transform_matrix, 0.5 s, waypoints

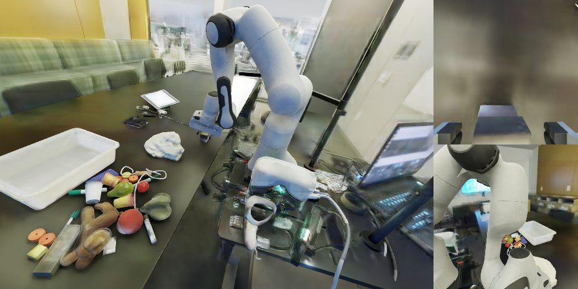R 365 -256 51, 16 -14 -98, 98 11 14, 70. Camera 99 640 587, 16 -83 -54, -95 -28 14
matrix: -0.091 0.983 0.160 0.365 0.984 0.113 -0.139 -0.256 -0.155 0.145 -0.977 0.051; gripper: 0.070

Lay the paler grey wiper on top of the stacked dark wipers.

matrix: -0.089 0.984 0.156 0.363 0.984 0.111 -0.139 -0.242 -0.154 0.142 -0.978 0.088; gripper: 0.071
